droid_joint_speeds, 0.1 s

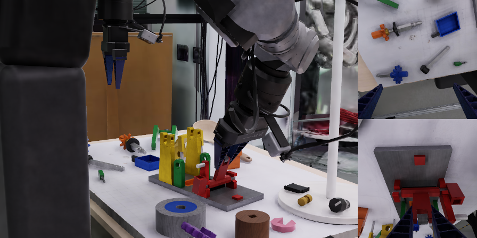R joints -39 -36 50 -83 -72 64 23, 303 -56 75, -10 40 -91, -97 -24 0, 26. L joints -4 75 -14 -129 68 85 57, 219 323 201, -1 -4 -100, -17 -98 4, 103. Camera -261 -909 385, 47 86 -21, 88 -48 0

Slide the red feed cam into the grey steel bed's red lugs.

[0.00, 0.00, 0.00, 0.06, -0.04, 0.00, -0.12, 0.78, 0.00, 0.00, 0.00, 0.00, 0.00, 0.00, 0.00, 0.00]
